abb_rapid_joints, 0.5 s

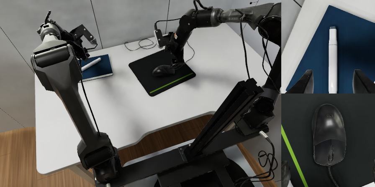R joints 34 105 -76 -3 51 -49, 341 -85 122, 20 13 -97, 98 -12 18, 88. L joints 7 118 -94 -29 53 91, 492 284 139, 37 -33 -87, -89 -40 -22, 41. Camera -196 231 714, 54 -17 -82, -32 -95 -1
T_ROB_R: MoveAbsJ [33.7,105.2,-76.4,-2.9,51.1,-48.6], vmax, fine, tool0;
T_ROB_R: g_MoveTo 87.9;
T_ROB_L: MoveAbsJ [6.9,118.2,-93.9,-28.7,53.3,90.6], vmax, fine, tool0;
T_ROB_L: g_MoveTo 41.5;

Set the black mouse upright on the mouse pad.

T_ROB_R: MoveAbsJ [33.9,104.6,-75.9,-3.1,50.7,-48.1], vmax, fine, tool0;
T_ROB_R: g_MoveTo 87.5;
T_ROB_L: g_MoveTo 42.1;
